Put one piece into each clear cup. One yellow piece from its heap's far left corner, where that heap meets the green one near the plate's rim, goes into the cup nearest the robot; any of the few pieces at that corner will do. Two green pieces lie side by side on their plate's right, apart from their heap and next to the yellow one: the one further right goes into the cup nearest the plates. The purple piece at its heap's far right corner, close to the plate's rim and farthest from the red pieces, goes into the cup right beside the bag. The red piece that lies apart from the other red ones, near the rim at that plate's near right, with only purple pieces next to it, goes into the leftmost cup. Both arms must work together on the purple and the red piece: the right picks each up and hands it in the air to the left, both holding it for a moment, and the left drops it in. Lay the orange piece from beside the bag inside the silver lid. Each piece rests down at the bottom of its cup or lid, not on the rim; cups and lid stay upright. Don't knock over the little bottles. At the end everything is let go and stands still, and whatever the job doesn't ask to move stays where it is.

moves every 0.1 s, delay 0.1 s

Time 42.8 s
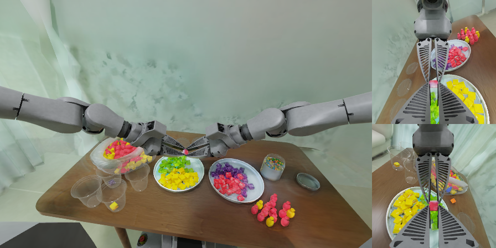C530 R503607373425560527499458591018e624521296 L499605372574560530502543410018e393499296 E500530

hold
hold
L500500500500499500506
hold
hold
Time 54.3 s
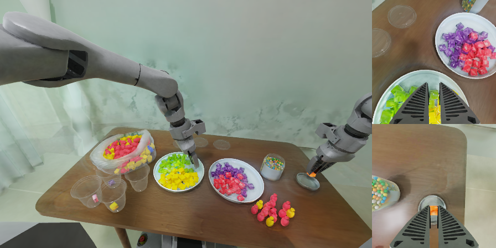C530 R637629367503598521600497500018e631525277 L512633381530595508543494410027e439502327 E500530

R498508498e500491499 L501506499
R498507498e500489500 L502505498
R499497508 L502506499500499500500
R498500506 L502506499
R498505500 L502505498
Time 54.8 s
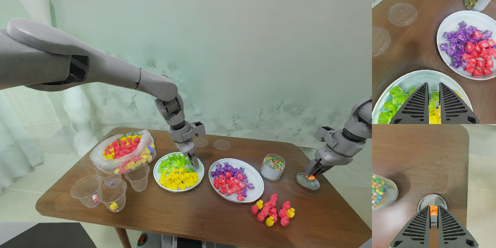C530 R636632367503598521600496500018e631523277 L512636381530595509544495411027e438504328 E500530

R498506499 L500504497499499499500
R498507498 L497504496
R499506498e500495500 L497503495
R499506498e500495500 L497502495
R499501504 L496502495
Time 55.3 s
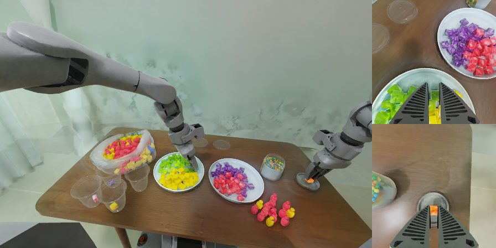C530 R636635366504598520600496500018e631523277 L511638380531595509545494411027e437505328 E500530

R498502502 L496502496
R499503499 L495501498
R499502499 L494501499
L496500498
R499501499500500500514 L499499498500500500486
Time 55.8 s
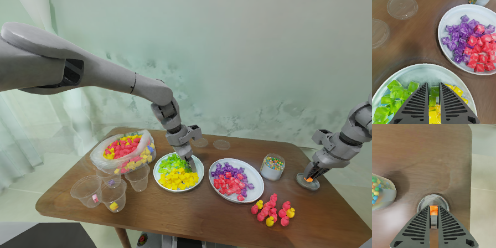C530 R636636367503598521600496500018e631522277 L508639379531595509545494411027e435505328 E500530

R499501499500500500512 L500499499500500500486
R499501499500500500509 L500499500500499500494
L500499499500499500495
L501498498499500500495
L501499498499500500495
